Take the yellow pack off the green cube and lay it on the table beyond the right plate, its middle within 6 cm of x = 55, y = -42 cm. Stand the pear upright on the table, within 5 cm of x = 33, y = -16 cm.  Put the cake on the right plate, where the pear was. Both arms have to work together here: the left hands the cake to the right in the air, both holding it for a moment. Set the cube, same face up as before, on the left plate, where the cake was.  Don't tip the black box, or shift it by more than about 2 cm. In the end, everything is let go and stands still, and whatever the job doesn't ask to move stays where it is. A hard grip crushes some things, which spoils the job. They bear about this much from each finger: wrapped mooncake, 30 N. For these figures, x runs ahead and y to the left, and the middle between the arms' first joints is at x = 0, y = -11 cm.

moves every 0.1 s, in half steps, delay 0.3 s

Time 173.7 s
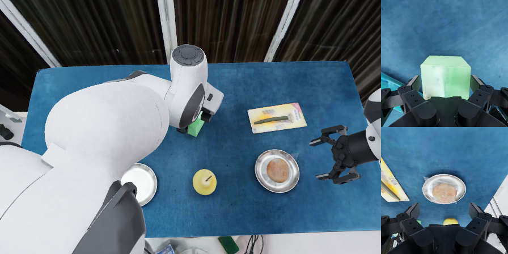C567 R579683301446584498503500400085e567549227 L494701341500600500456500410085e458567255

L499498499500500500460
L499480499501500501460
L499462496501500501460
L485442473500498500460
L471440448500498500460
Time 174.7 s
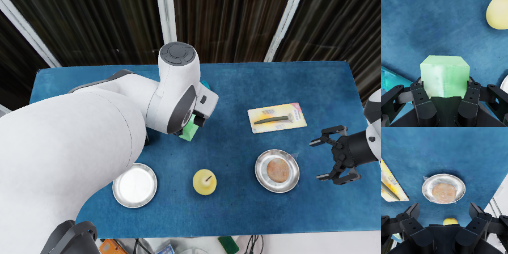C567 R579683300446584498503500400085e567549226 L489689331500600499457500410058e451558244

L469498455
L457502436
L473498460
L471498467
L463500461
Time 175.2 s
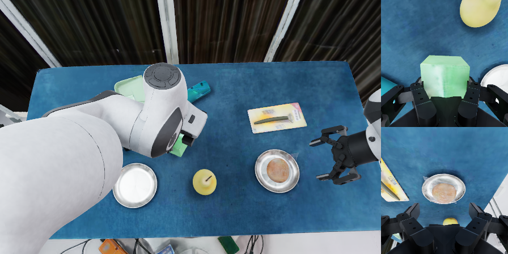C567 R579683300446584498503500400085e567549226 L481690318500600499457499410058e446553236

L447500443
L464496465
L467498471
L460500466
L441500449
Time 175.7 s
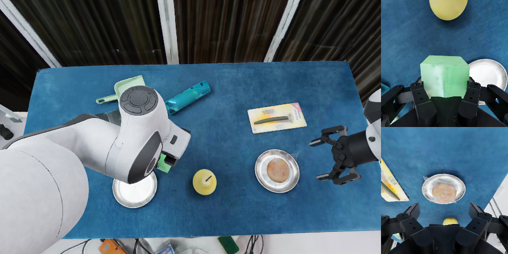C567 R579683300446584498503500400085e567549226 L471689307500600500457500410058e439549227

L461496468
L468504472
L463512469
L448514459
L463506472
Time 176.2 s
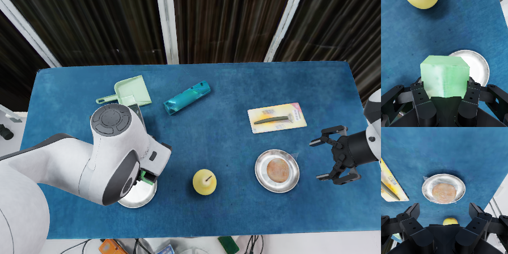C567 R579683300446584498503500400085e567549226 L461689298500600500457500410058e433547218

L482512484
L490524490
L486528488
L485522492
L490514495
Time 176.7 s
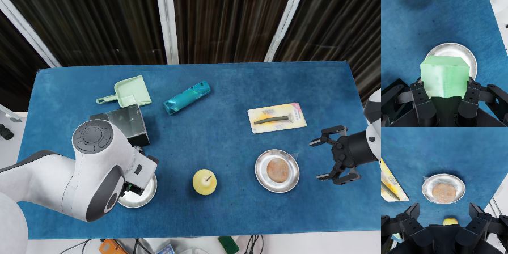C567 R579683300446584498503500400085e567549226 L453693291500600500457500410058e430546215

L494514497
L499516499
L501516501
L501516501
L501512501
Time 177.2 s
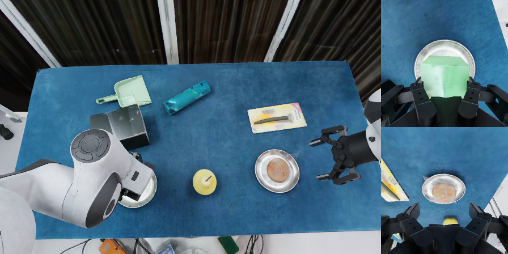C567 R579683300446584498503500400085e567549226 L450697289500600500457500410058e431547219

L501506501
hold
L501500501500500500527
L501502501500500500527
L500502500500500500527
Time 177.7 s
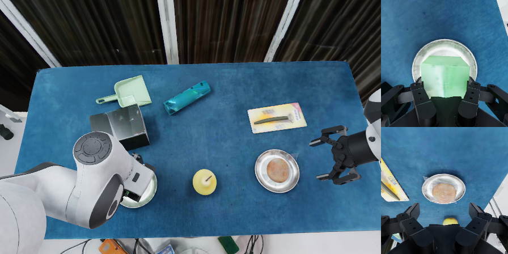C567 R579683300446584498503500400085e567549226 L450700289500600500457500410058e433547222

L500502500500500500521
L500500500500500500512
hold
hold
hold
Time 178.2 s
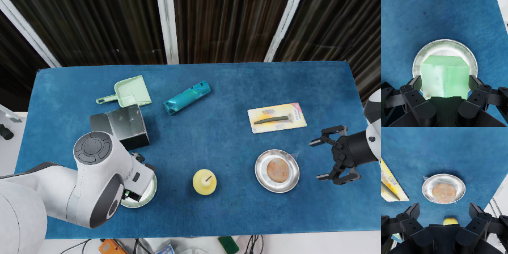C567 R579683300446584498503500400085e567549226 L450700289500600500457500410085e433547222

L500480500
L500460500
L500428500
L496412498
L497416497
L497426497
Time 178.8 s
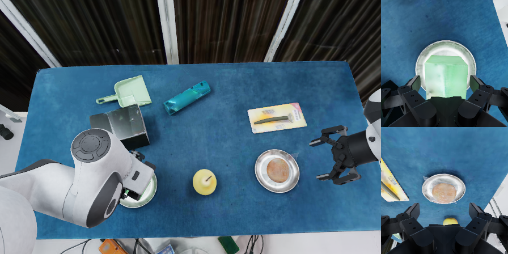C567 R579683300446584498503500400085e567549226 L451695290500600500457500410085e430547217

L496464498
L496490498
L496506498
hold
hold
